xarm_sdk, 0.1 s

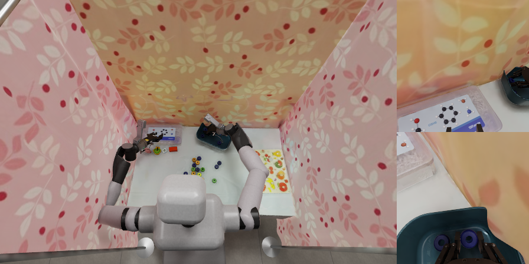R 627 -94 38, 40 57 -71, 82 -57 0, 26. L 532 217 149, 68 -47 -56, -43 -88 20, 41. Camera -90 -34 1338, 47 0 -88, -1 -100 0
right.set_servo_cartesian([626.7, -94.4, 37.8, 179.9, -44.6, 55.1])
right.set_gripper_position(319)
left.set_servo_cartesian([532.3, 217.0, 148.8, 160.4, -53.2, -10.4])
left.set_gripper_position(491)

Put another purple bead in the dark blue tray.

right.set_servo_cartesian([627.1, -93.8, 24.3, 180.1, -44.3, 54.6])
right.set_gripper_position(167)
left.set_servo_cartesian([532.2, 217.0, 148.9, 160.5, -53.2, -10.5])
left.set_gripper_position(509)
